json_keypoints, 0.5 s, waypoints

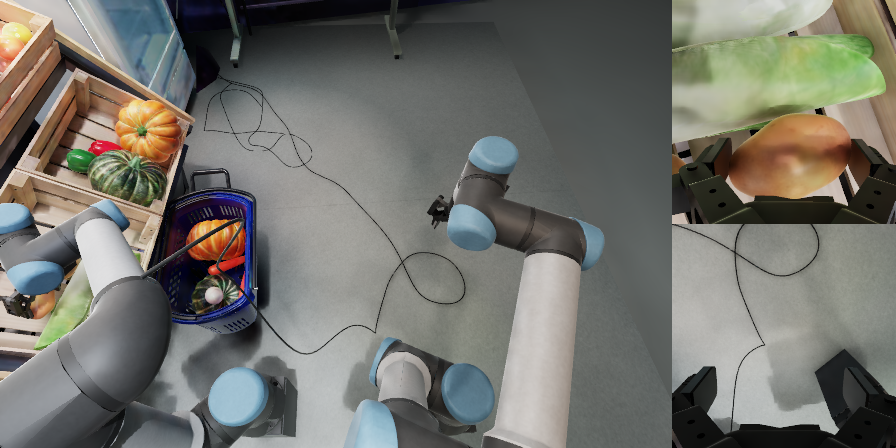R 333 -249 630, 3 -2 -100, -66 -75 -1, 85. L 217 770 534, -25 31 -92, -94 15 31, 78. Camera -96 24 1362, 54 1 -84, -1 -100 -2
{"right": {"points": [329.4, -247.3, 749.4, 368.2, -210.1, 630.0, 298.8, -288.8, 629.0]}, "left": {"points": [246.9, 732.6, 643.9, 171.0, 777.8, 549.1, 262.7, 762.7, 518.9]}}

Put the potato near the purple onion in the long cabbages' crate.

{"right": {"points": [329.4, -247.3, 749.4, 368.2, -210.1, 629.9, 298.7, -288.8, 629.0]}, "left": {"points": [232.6, 758.5, 637.1, 176.1, 800.2, 535.6, 230.6, 790.1, 517.8]}}
